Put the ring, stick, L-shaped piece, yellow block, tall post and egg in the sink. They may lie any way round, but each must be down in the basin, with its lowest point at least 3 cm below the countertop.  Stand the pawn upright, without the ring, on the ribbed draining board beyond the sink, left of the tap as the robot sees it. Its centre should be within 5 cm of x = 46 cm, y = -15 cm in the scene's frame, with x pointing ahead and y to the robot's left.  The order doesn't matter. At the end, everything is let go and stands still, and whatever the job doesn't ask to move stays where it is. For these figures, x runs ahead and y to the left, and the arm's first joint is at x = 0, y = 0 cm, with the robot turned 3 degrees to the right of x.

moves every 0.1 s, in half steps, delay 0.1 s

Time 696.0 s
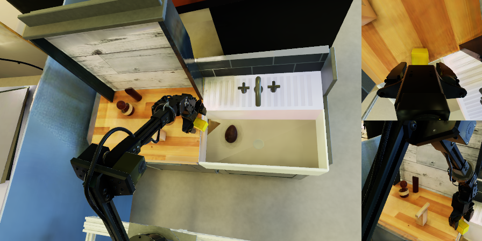C565 R459670305500600501449501414055

R497510497
R498510499
R499508497499500502460
R498504499499500502460
R498500499499502502460
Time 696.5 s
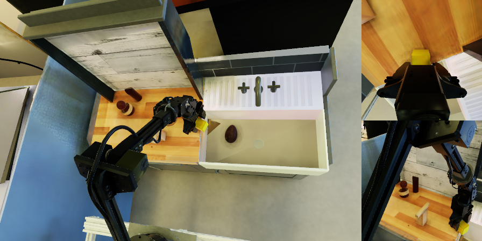C565 R459672305500600501449501414035

R498502499499502502473
R498502499500502500473
R500500500500500500473
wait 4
R505476493500504500490
R512452488
R516448487
R520450489
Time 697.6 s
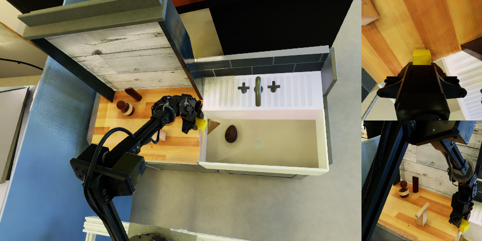C565 R459668305500600501450501414028

R531458474
R546458463
R564464458500510500490
R572474455500514500490
R568480457500514500490
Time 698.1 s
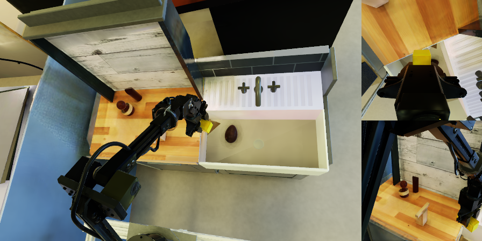C565 R466660299500600501450501413028

R569494460500518500490
R574504464500522500490
R573508466500522500490
R574514469500524500490
R580522471503526499490
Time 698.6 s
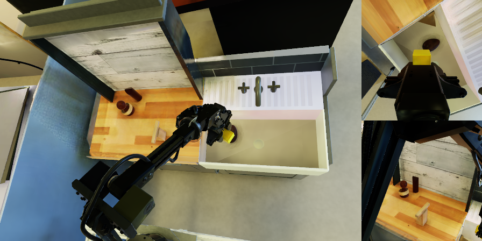C565 R481660291500600501439500421028

R575522473503526499490
R572530474500528500490
R573536477500530500490
R566536478500528500490
R561542480500526500490
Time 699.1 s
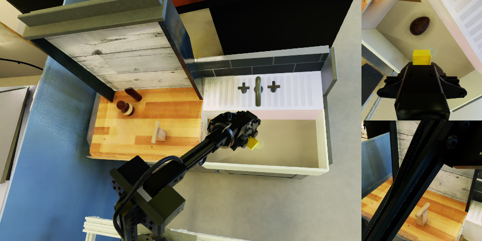C565 R496667287499600501425500434028

R561548485500526500490
R554550486500522500490
R546556485500520500490
R540560487500518500490
R533558488500514500490
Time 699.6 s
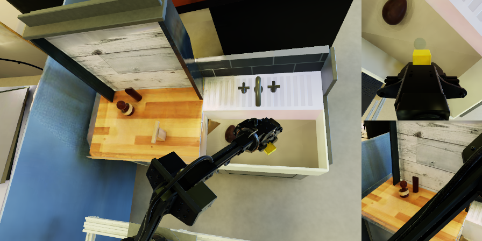C565 R507679286500600501415500447028

R523536488500510500490
R515528491
R513528495
R510530491
R510526491
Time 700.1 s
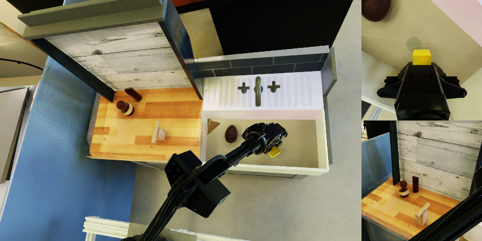C565 R510689286500600501414500450028

R511518494
R511514494
R509514493
R511512494
R509512493
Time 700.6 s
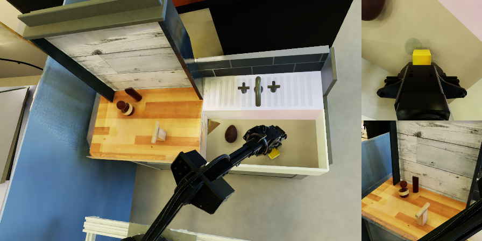C565 R510694286499600500413500450028

R509510493
R509504493500504500514
R511500494501504498514
R509498493501504498512
R508498492
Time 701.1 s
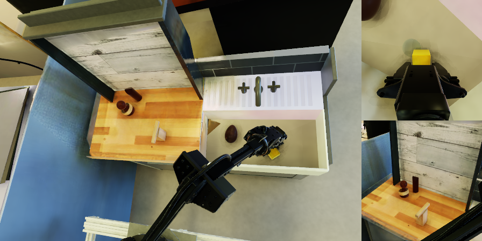C565 R511695286500600501413500450040

R508500491
R508498491
R508498492
R503500497
hold
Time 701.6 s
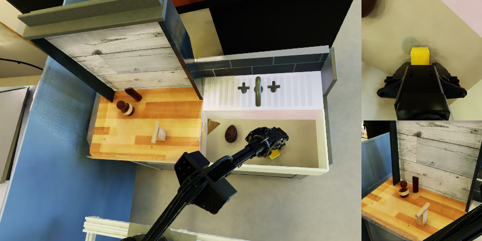C565 R512695285500600501413500451041

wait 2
R500472500
R499446497
R491422507500496500500
R480408516500494500500
R461406514500500500515
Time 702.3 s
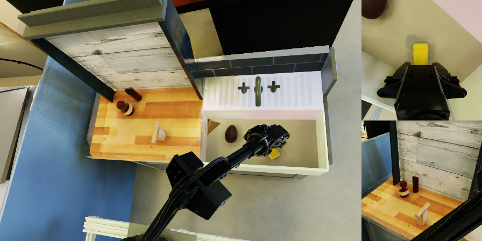C565 R511686285500600501412501452041

R448406510500508500515
R433410510500512500508
R421416516501512498500
R411424514500512500500
R407430514500514500500
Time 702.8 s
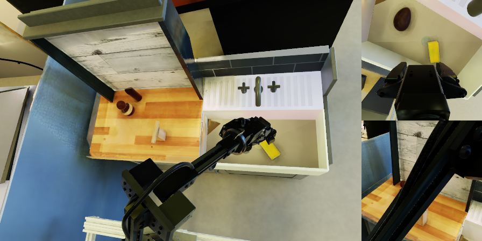C565 R499665284500600501406500467055

R413442515501512498500
R418452513501508498500
R428462511500506500500
R429464509500508500500
R423464506498510499500
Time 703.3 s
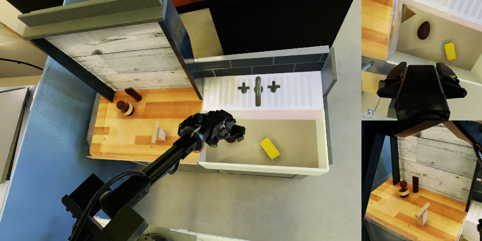C565 R481654286500600502401501483055

R426468505498506499500
R425470507500506500500
R421472506500508500500
R423476506500506500500
R421478506500506500500
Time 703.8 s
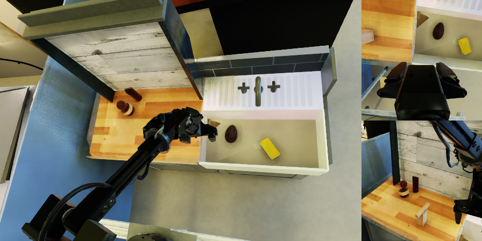C565 R465647287500600502400500498055

R417480506498508499500
R420482505498506499500
R420488505500504500500
R416494503500504500500
R419496502498502499500
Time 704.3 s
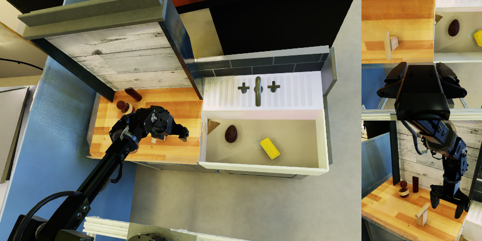C565 R448643288499600502401499513055

R421510501498500499500
R426522501498502499500
R436524497496500498500
R451528497496494498500
R465532496496492498500
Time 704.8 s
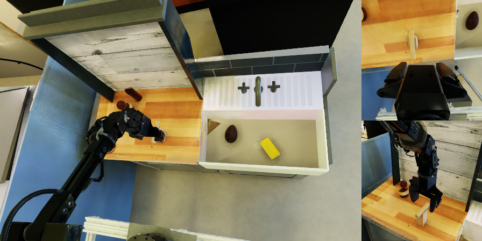C565 R433645289499600502402498521055

R474528495496494498500
R481524494496494498500
R487522494498494499500
R492524494
R493522495
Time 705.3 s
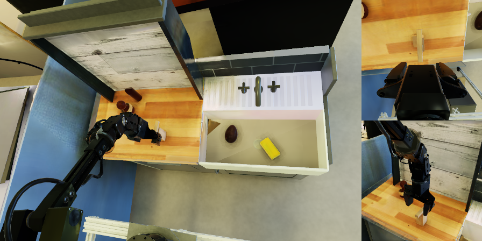C565 R429651289499600502402498520055

R493520495
R492518494
R491518496
R492512494
R492508494
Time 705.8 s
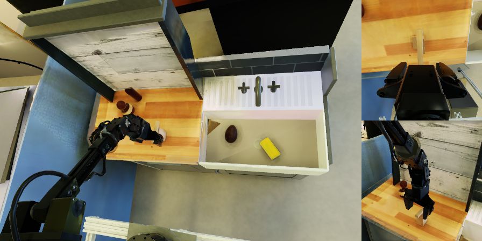C565 R429655289499600502402499521055

R493504495
R494504498
R495504496
R495504496
R494502498
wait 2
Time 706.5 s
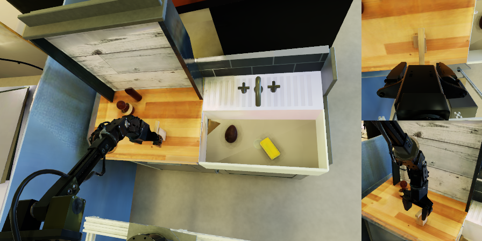C565 R428655288499600501402499519055

hold
hold
R504508500498502499500
R510514502
R509514504500504500500
R510510502
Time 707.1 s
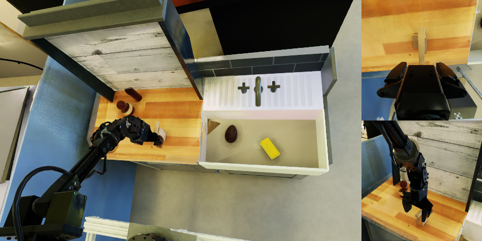C565 R428657288500600500402500519055

R506510502
R506512502
R506510502
R504508502
R504508502
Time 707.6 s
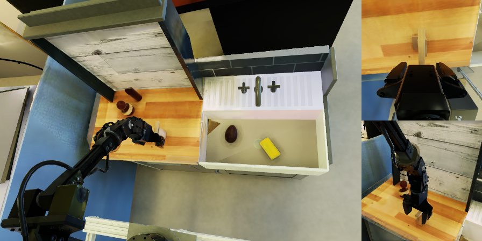C565 R428660288500600500402500519055

R504506502500502500460
R504502500500502500460
R504500502502502501460
R504500502502502501478
R504498502500502500491
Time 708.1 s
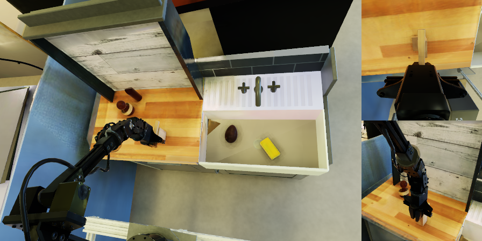C565 R428661289500600500402500519009

R503498499500502500492
R502498501500500500492
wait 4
R502472505502500501491
R504444511506502501491
R508448508506500501491
R511460509506498501491
R523476501
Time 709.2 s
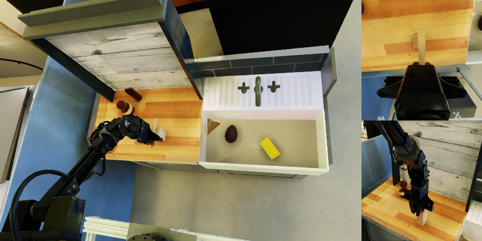C565 R429654288499600501402499519010

R532478503
R552486496
R569494491500502500491
R566498489
R567506492500506500491
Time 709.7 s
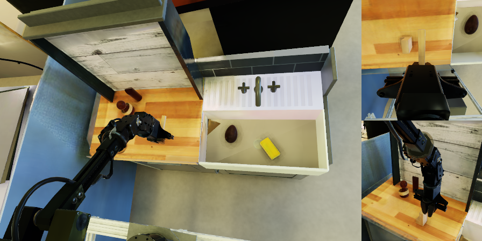C565 R439651288500600502401499516010

R572516494
R578522496497506501491
R579526494497506501491
R577528494
R574526490502506501491
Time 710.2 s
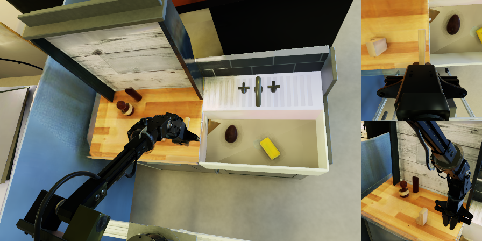C565 R456655286500600500401500516010

R573530492502506501491
R573534492500506500491
R570536493500506500491
R567540492
R567544490
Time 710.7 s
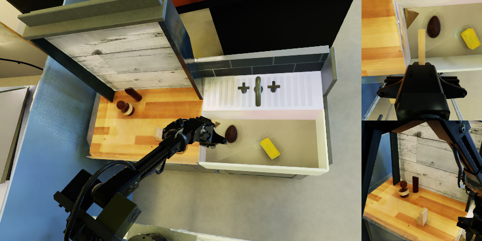C565 R472662285500600501401500517010

R564544488
R560548491
R558554492
R553554492
R545560491
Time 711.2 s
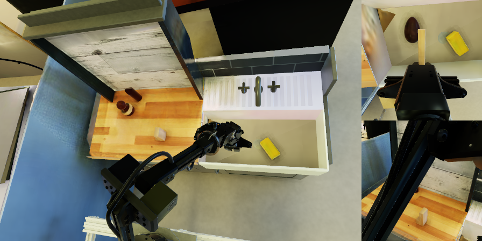C565 R487673284500600501401500517010

R542564494
R532562492
R520542493
R512536497
R508536501
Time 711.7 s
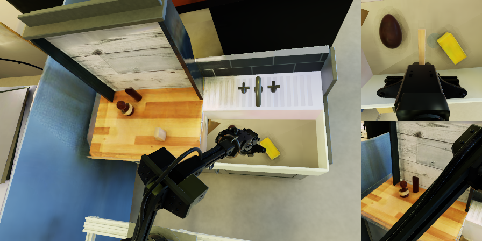C565 R494686283500600500402500518010

R504534500
R503530499
R504524500
R504518502
R504516502
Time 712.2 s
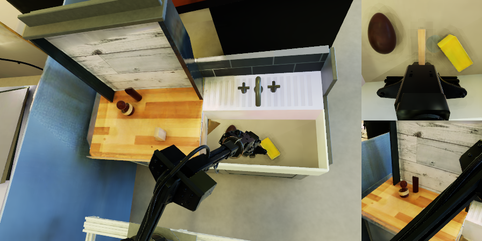C565 R495693283500600500402500518010

R504518502
R504518500
R503516499
R504508502502502501514
R504504502502502501514
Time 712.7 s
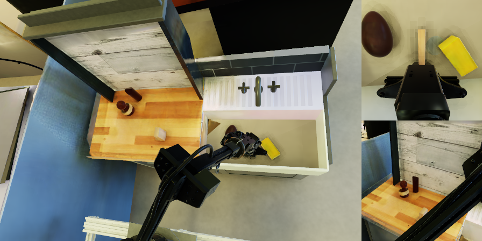C565 R495696283500600500402500518011

R504502502500502500511
hold
hold
hold
hold
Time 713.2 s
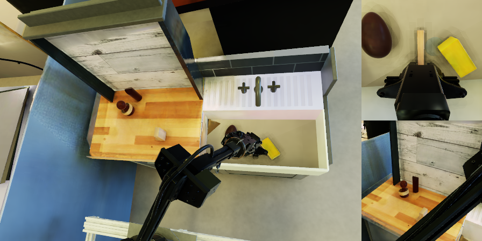C565 R495696283500600501402500518023

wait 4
R499474497
R499446497
R489416506
R478400515
R460398518503498499533
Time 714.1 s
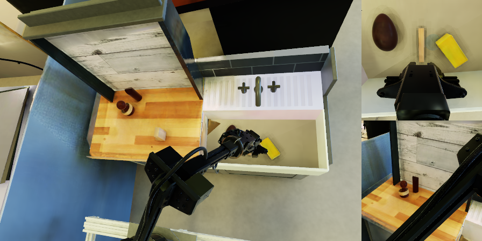C565 R495686282500600500402500519023

R446402520503496499533
R424410524503494499520
R412418528503492497500
R403426528501488498500
R400432529501488498500
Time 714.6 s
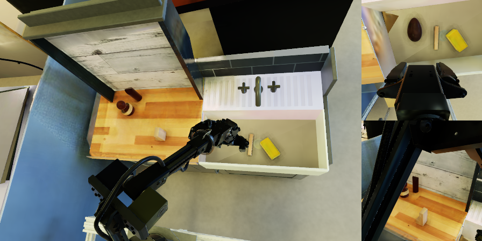C565 R482665285500600501402500521055

R407448525501490498500
R414458522501490498500
R420466518500490500500
R420468518500490500500
R419472517500492500500
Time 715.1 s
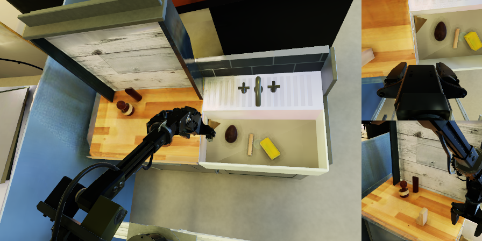C565 R463655290500600501402500519055

R417474517500490500500
R416478518503490499500
R415482520503492499500
R414484522502490501500
R419498517500490500500
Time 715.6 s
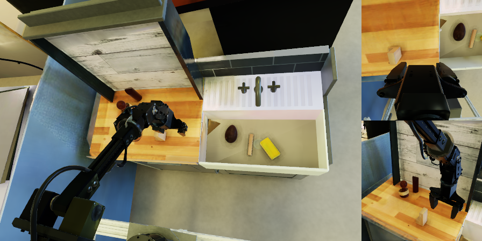C565 R446650294500600501402500517055

R430508516500492500500
R441514510500492500500
R461512505
R471514503
R476518505
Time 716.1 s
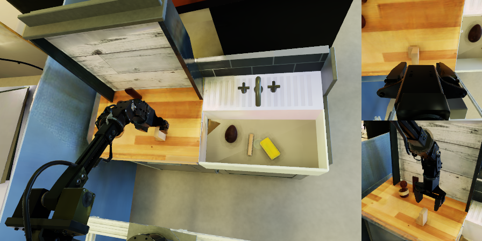C565 R434651297500600501401500515055

R480514502
R486514498
R488516497
R489518495
R492516494497498501500
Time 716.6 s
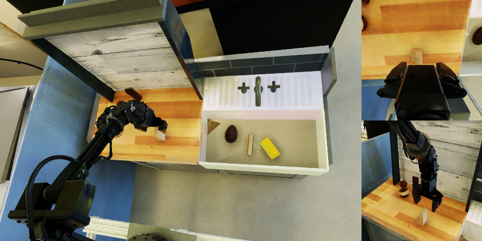C565 R432655298500600502401499515055

R491518492
R491518492
R492514492
R492508494
R491504496
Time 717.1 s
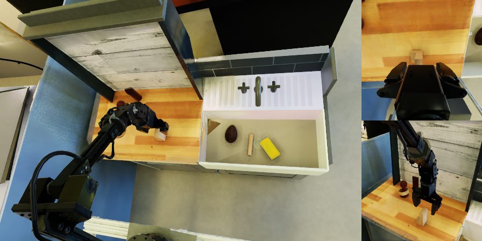C565 R432658297500600501401499515055

R493502497
R492502494
R493502497
R493502495
R496500498
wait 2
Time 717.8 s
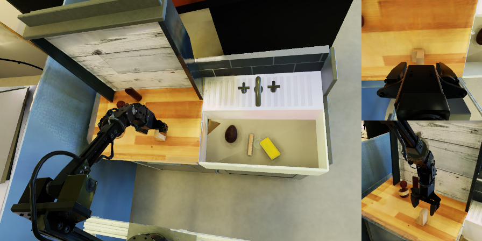C565 R431658297500600501401500514055

hold
R498512499
R497520501
R496524498
R498520499
R499518497
R499516497
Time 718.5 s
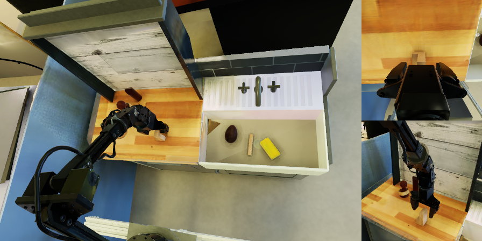C565 R430662297500600501401499513055

R499512497
R499514497
R500514500
R501512498498500499460
R501506498498500499460
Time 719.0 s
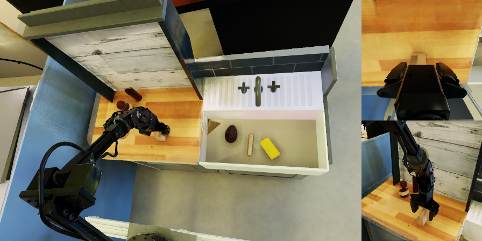C565 R430665297500600501401499513048

R500502500498500499460
R498500499498500499478
R500502500500502500487
R500502500500500500487
R500500500498500499487
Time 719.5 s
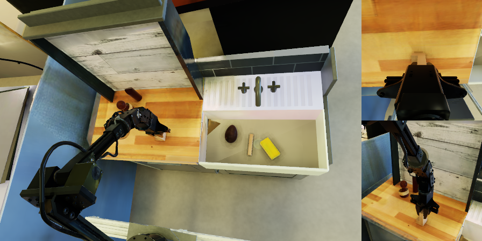C565 R430665297500600501401500514014

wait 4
R505470504502504501490
R513440510504510500490
R525416508506520501490
R537402509509526499490
R557410505508532501490
R580422502506538501490
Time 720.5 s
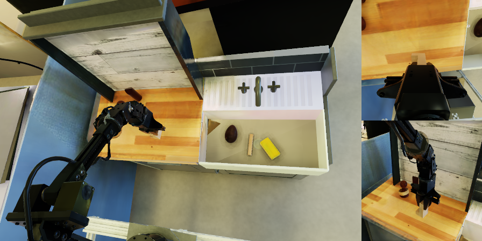C565 R432652296500600499403500523014

R591444500506540501490
R590466497506538501490
R571478496504530500490
R570496495503528499490
R575510497503532499490
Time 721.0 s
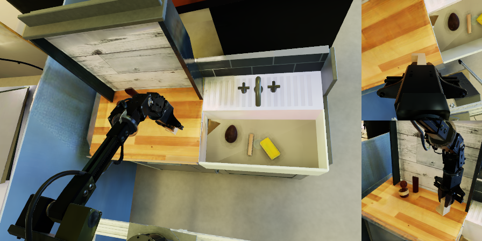C565 R449644295500600500412500547014

R565512495502528501490
R567524492500528500490
R570532495503532499490
R555526493502528501490
R549534488500528500490
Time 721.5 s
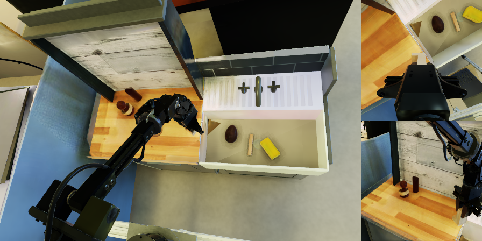C565 R461649294500600500424500565014

R544550488500530500490
R536546487499524502490
R527552488499526502490
R519562491502530501490
R514556488500524500490
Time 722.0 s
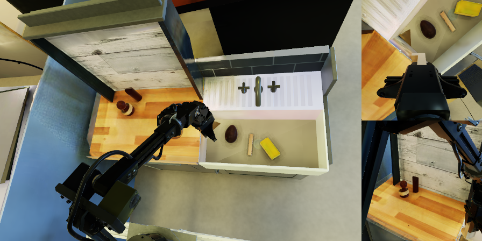C565 R468661294500600501439499580014

R506558492497522501490
R499562497499524502490
R495564496499520502490
R497540497500512500490
R501530498500508500490
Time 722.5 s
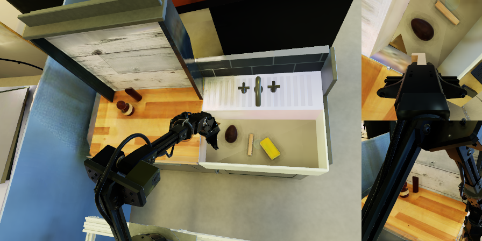C565 R468676293500600500455500589014

R506530502503508499490
R508530501502508501490
R508524501502506501490
R508516506
R508514506
